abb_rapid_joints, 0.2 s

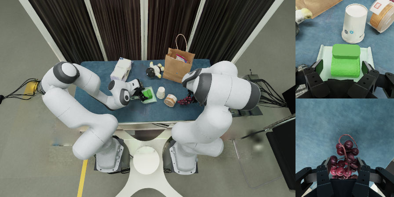R joints -22 3 8 -156 16 152 -10, 371 -327 72, -5 15 -99, -89 -45 -2, 49. L joints -128 -51 123 -157 7 199 30, 417 22 49, 24 -64 -73, -94 -34 -1, 79. Camera -196 -7 1159, 46 1 -89, 3 -100 1
T_ROB_R: MoveAbsJ [-22.1,3.3,8.3,-155.5,16.2,152.4,-10.3], vmax, fine, tool0;
T_ROB_R: g_MoveTo 48.9;
T_ROB_L: MoveAbsJ [-128.0,-50.6,122.8,-156.6,6.9,198.9,29.5], vmax, fine, tool0;
T_ROB_L: g_MoveTo 78.6;

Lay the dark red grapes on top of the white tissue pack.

T_ROB_R: MoveAbsJ [-19.9,-5.1,10.6,-158.1,16.7,146.5,-4.6], vmax, fine, tool0;
T_ROB_R: g_MoveTo 8.7;
T_ROB_L: MoveAbsJ [-122.2,-47.7,118.2,-158.9,7.0,194.4,27.9], vmax, fine, tool0;
